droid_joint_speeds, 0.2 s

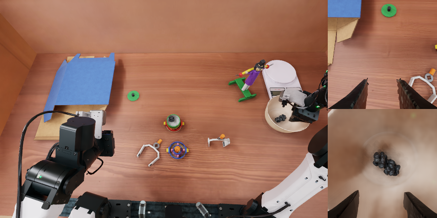R joints -32 126 104 -69 -4 -96, 360 -469 86, 3 5 -100, 89 -45 0, 50. L joints -14 44 45 -51 -8 -10, 226 223 208, 64 0 -77, 0 -100 0, 33. Camera 49 6 752, 44 5 -90, 3 -100 -4

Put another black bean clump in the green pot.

[0.09, 0.03, -0.13, 0.14, 0.00, -0.20, 0.55, 0.00, 0.00, 0.00, 0.00, 0.00, 0.00, 0.64]
